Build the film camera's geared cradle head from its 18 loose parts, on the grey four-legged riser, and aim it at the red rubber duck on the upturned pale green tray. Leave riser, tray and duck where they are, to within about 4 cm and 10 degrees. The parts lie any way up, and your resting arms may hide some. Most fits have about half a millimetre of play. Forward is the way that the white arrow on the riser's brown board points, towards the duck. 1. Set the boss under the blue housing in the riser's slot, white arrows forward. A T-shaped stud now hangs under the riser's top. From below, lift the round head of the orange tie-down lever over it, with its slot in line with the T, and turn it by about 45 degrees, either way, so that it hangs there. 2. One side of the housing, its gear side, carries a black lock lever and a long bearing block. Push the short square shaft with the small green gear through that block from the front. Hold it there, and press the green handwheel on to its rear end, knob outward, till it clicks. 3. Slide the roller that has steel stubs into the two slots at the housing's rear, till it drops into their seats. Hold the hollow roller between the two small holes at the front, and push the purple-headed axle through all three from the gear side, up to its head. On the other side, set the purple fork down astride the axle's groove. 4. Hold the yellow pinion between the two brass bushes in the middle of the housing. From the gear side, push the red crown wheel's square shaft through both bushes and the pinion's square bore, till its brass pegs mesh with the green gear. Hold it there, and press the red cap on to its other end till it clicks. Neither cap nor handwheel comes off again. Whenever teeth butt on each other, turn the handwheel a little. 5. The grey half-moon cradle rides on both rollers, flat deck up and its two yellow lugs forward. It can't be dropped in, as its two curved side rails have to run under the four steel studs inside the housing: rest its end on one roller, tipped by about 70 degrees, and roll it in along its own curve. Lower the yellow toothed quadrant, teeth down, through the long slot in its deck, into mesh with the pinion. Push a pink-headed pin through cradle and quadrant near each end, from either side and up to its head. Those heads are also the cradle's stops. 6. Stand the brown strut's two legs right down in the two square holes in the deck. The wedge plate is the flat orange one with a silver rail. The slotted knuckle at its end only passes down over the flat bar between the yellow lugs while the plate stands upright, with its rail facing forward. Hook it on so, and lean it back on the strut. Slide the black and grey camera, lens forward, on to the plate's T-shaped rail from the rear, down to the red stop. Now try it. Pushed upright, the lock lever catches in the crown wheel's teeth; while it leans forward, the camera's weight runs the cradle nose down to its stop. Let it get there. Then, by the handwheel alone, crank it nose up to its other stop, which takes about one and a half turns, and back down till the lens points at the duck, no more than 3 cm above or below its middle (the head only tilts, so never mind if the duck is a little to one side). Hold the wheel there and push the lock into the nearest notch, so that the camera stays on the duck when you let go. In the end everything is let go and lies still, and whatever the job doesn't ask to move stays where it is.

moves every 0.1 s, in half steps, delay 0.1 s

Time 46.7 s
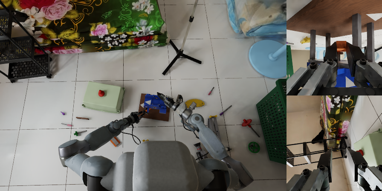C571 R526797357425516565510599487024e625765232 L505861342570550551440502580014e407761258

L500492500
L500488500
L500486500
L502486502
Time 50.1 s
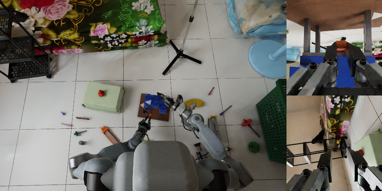C571 R526797357425516565510599487024e625765232 L515856333534550580408501539014e419773242

L516496501500484498490
L514496503502484500490
L516496501502484500490e538518503
L510496503502490500490e523510510
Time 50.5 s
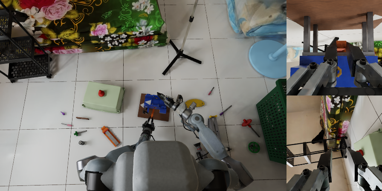C571 R526797357425516565510599487024e625765232 L518856331524550583404501527014e428778239

L512498505502490500490
L514498503502486500490
L512498505502488500490
L510498505502492500490
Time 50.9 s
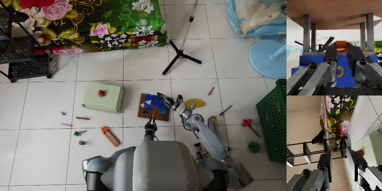C571 R526797357425516565510599487024e625765232 L520856331516550585402501518014e433780239

L506498504
L504498506e503500512
L502496506e499500512
L502496506
